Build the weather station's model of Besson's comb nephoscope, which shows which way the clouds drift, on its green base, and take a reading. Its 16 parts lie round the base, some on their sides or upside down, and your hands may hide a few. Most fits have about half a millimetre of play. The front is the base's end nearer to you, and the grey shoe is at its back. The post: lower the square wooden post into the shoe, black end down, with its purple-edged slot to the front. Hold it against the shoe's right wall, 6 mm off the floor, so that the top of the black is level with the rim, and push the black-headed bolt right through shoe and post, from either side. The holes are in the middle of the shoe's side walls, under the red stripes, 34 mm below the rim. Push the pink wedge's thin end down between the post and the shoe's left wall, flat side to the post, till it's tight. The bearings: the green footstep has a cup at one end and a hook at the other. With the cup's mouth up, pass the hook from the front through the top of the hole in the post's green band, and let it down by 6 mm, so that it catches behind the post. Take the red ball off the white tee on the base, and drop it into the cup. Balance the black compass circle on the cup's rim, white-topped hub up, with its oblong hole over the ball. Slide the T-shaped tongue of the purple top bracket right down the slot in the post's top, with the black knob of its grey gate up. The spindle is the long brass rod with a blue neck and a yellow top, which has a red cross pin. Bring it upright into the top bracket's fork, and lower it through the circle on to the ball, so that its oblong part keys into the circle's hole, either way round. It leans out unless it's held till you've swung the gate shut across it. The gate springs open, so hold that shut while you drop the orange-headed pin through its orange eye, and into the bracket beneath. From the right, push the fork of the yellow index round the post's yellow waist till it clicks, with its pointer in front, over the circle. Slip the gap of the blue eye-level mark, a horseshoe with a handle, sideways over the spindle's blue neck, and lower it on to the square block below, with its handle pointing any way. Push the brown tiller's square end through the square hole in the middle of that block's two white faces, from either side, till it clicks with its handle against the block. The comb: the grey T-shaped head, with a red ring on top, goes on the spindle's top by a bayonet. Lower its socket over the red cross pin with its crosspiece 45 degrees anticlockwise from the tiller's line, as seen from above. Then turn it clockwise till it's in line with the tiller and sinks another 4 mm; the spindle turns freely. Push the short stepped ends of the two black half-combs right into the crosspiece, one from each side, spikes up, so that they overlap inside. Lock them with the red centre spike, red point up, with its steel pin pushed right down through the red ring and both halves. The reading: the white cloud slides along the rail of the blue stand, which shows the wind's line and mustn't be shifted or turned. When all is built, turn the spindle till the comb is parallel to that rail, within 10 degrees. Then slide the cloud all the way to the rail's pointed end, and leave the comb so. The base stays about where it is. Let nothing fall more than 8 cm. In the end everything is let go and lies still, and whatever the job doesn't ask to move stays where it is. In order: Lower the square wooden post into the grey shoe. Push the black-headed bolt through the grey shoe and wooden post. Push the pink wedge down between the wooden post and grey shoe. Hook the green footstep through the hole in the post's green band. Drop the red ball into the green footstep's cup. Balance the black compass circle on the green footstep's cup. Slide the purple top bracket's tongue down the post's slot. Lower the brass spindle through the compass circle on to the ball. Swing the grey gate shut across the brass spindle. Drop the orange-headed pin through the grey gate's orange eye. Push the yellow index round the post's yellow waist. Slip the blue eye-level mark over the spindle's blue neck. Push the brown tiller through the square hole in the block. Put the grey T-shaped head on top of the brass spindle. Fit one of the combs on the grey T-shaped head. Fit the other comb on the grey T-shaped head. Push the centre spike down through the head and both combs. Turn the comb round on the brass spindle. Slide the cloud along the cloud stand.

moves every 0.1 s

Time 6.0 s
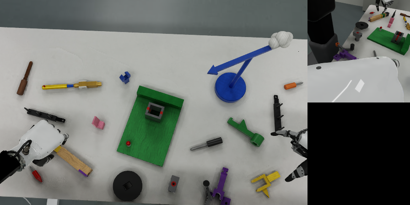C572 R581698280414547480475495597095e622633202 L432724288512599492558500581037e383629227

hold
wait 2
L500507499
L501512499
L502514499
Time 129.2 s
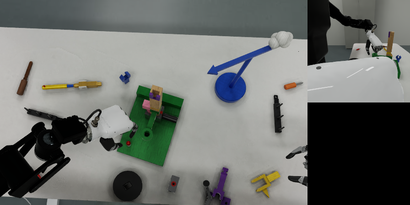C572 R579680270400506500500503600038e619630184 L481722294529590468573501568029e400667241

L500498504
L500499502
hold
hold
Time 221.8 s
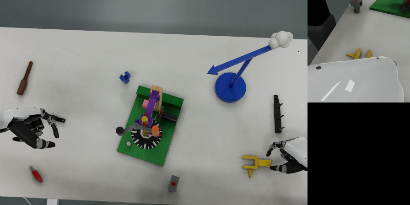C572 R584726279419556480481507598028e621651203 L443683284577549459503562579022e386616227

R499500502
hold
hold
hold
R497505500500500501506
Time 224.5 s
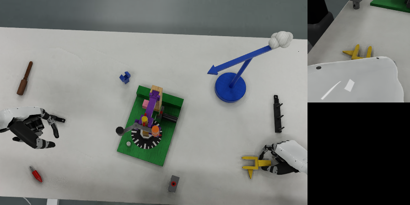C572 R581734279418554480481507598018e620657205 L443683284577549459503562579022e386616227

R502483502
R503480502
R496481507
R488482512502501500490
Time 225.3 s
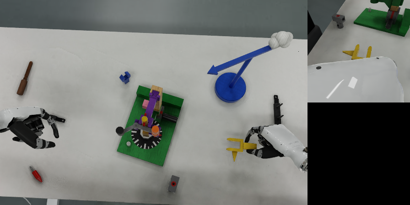C572 R565720290416553489489503599018e620655208 L443683284577549459503562579022e386616227

R443477525502505504490
R442477525501506504490
R451480519500504503490
R461484513501502501490
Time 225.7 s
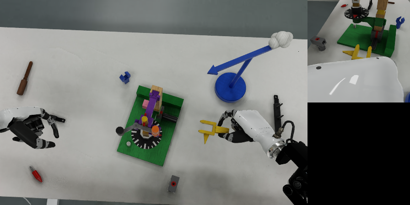C572 R546713300414551496498503600018e616662216 L443683284577549459503562579022e386616227

R468487512500502501490
R468487511500502501490
R464486513500503500490
R458484514500504500490
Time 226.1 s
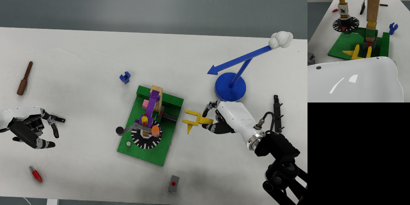C572 R534709306415552501504504600018e610666225 L443683284577549459503562579022e386616227

R462485511500503500490
R469488507500501500490
R478493505e489496518
R482496504e492493515
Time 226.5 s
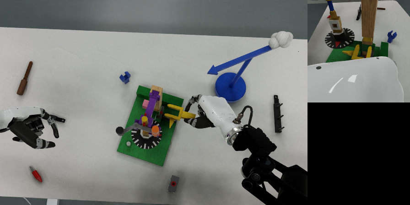C572 R523706308415552503506505600018e604668234 L443683284577549459503562579022e386616227

R492494505
R497496502
hold
hold
R498499501501501502490
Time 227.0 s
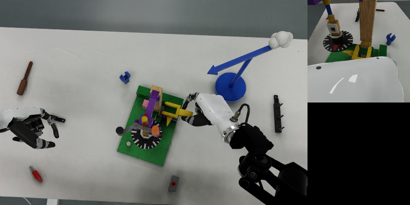C572 R522705309414552504507504600018e603667236 L443683284577549459503562579022e386616227

R496498502502501503490
R495500500
R495501500
R495501501e498493507
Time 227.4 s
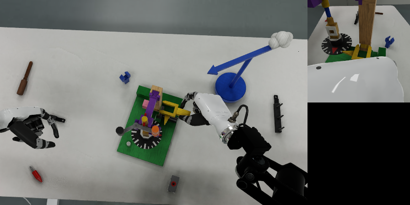C572 R520705310413550505507503600018e602668236 L443683284577549459503562579022e386616227

R493500502e497490509
R493495505
R492497503
R495498502
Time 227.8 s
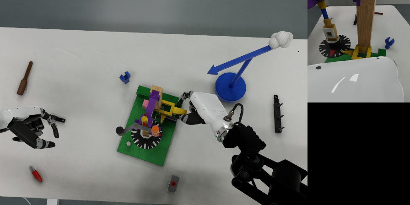C572 R518706310414550505507503600018e601666239 L443683284577549459503562579022e386616227

R498498501
R499498500
R499498500
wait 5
R494499502
R488500504
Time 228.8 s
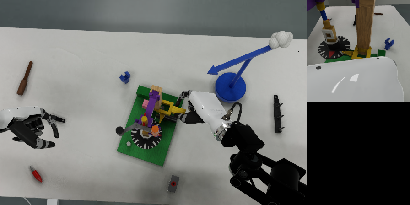C572 R516705311414550505507503600018e600666240 L443683284577549459503562579022e386616227

R485500505
R485500504e489494513
R489500503e493491511
R493499503
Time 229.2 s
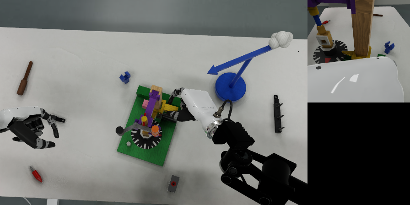C572 R512705313414550505507503600018e597665243 L443683284577549459503562579022e386616227

R495500502
R495500502
R497500501e498493505
R498500500e499493504
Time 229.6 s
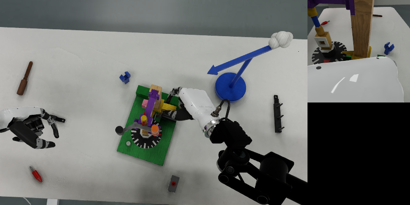C572 R511705313414550505507503600018e596664245 L443683284577549459503562579022e386616227

hold
hold
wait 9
R499500500500499500521
R499500500500499500521
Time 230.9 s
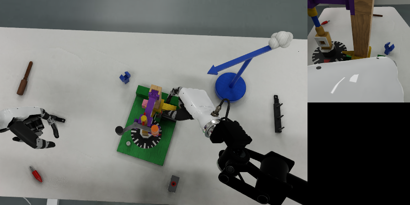C572 R511705313413550504507503600021e596663245 L443683284577549459503562579022e386616227

R499500500500500500510
R501502500
hold
hold
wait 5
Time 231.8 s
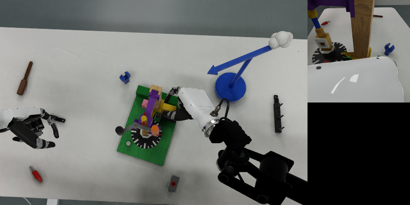C572 R510705313413550504507503600025e596663245 L443683284577549459503562579022e387615227

R503496500 L503503505503503503531
R506491500 L506506511506507506531
R510486501 L511509517508511508515
R512484501e510479500 L512512521510514510505
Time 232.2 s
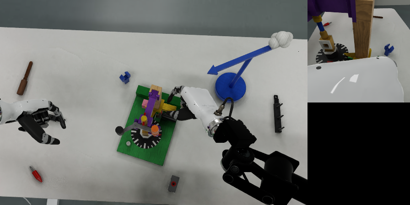C572 R512702312413550503506504600026e598660244 L445686290567560456507554584043e389615233

R518484502e515475497 L514516524512516510500
R523479505502501501500 L515518526513516510500
R537485501501502502500 L515519527512516511500
R548489498499503503500 L516519529513515511500
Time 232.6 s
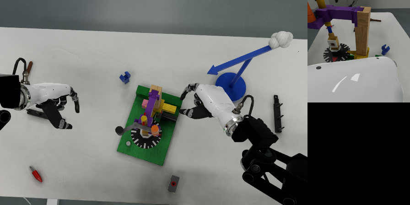C572 R523695312412547504507504600026e606652239 L451693303546578457520538590043e397615244

R560495495498504501500e533474465 L517520530514515510500
R564497492498503499500e531471461 L517521530513516510500
R567493491500503496500 L518521531514515510500
R566496487499502494500 L520521532514515510500
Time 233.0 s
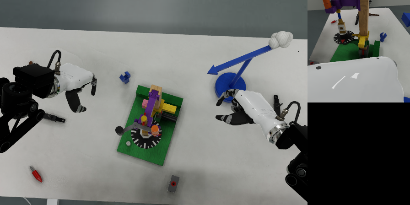C572 R546694306413549504508507599026e617642224 L458701317525592469536521591043e406618254

R564495483499501493500 L521522531514515509500
R564492483500500492500 L521521531514515509500
R563489481499500492500 L521521529514515509500
R563486481499501492500 L522520528515515509500
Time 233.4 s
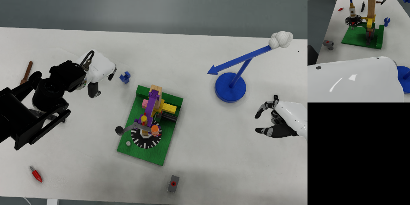C572 R567691299417556501506508599026e621633209 L466707330510598485552508585043e416623262

R560483477500501494500 L521520525514515510500
R557481474501502496500 L520519524513515510500
R551482468501502500500 L519517522513515510500
R544482463502502504500 L516517520512514510500
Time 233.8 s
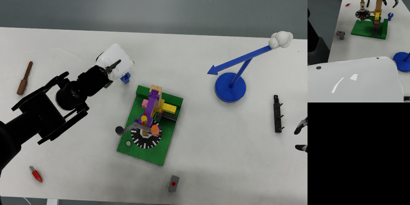C572 R589683285418558500505507600026e619622192 L475714342493599509571499571043e428630267

R531487468503502507500 L512514514509511508500
R519490475504502508500 L509511510507509507500
R508495487503501505500 L505505505504505504500
R505498497 L502502500
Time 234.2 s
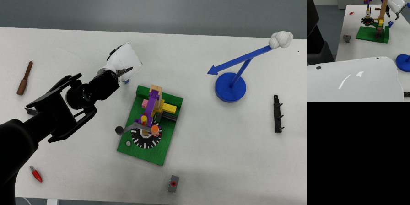C572 R595680276414550504506503600026e616617185 L478717346487597518578498563043e434634268

hold
hold
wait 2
L500506500
L500513499499501500500
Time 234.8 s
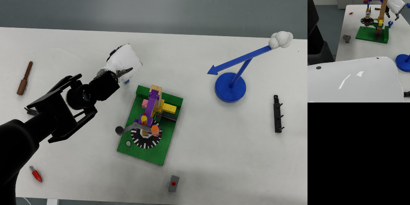C572 R595680276414550504506503600026e616617185 L478719346487597519578498563043e434635268

L500515499
L500514499
L500512500
L500511500
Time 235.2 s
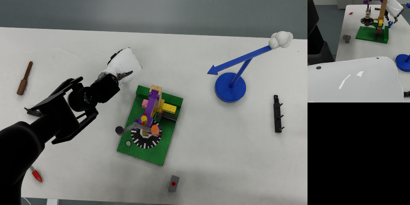C572 R595680276414550504506503600026e616617185 L478724346487598518578499562043e435639268

L500509500
L500508500
L500505500
L500502500
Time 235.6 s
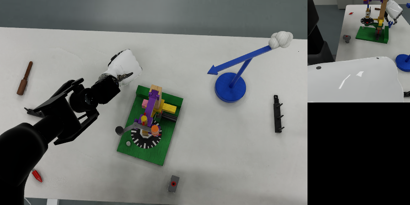C572 R595680276414550504506503600026e616617185 L478726346487598518578499562043e436641268

hold
hold
L501500499500500500460
L501500499500500500460
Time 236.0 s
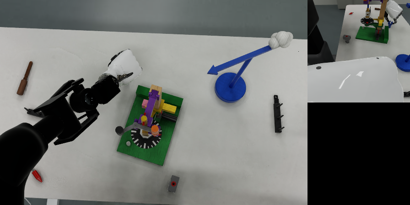C572 R595680276414550504506503600026e616617185 L478727346487598518578499562032e436641268

L500500500500500500475
L500500500500500500475
L500500500500500500475
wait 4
L500495500
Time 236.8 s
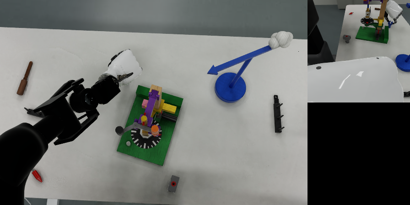C572 R595680276414550504506503600026e616617185 L478726345487598518578499562032e436641268

L500489500
L500482501
L500480501
L503476500499498497490
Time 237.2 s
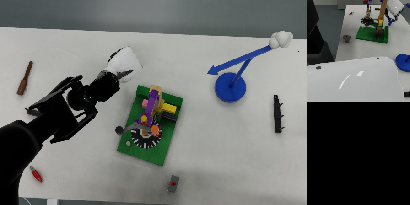C572 R595680276414550504506503600026e616617185 L478721345487598518578499562032e435636268

L505473499497496495490
L511465497494493490490
L516459495493491485490
L520454492493492482490
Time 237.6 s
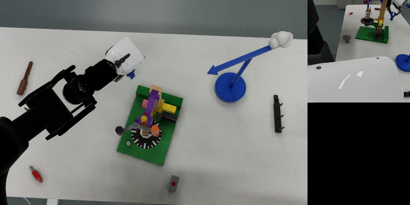C572 R595680276414550504506503600026e616617185 L482708343499600508572495570031e431629267

L521454489491492480490
R493500511503499499500 L523452488492493479490
R487500523507498499500 L523451487493494479490
R476499521507496501500 L523449484493495479490
